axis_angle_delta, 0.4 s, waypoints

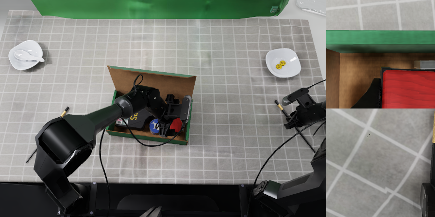R 269 -438 13, 15 10 -98, 51 -86 -1, 6. L 244 -25 35, -7 -41 -91, -99 16 1, 75. Camera 2 2 856, 34 2 -94, 2 -100 -2

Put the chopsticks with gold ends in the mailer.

right position: -0.1 0.0 0.4; rotation: -0.27 0.90 0.34 0.7; gripper: 0.0
left position: -0.1 0.2 -0.4; rotation: 0.85 0.46 -0.25 1.1; gripper: 6.4
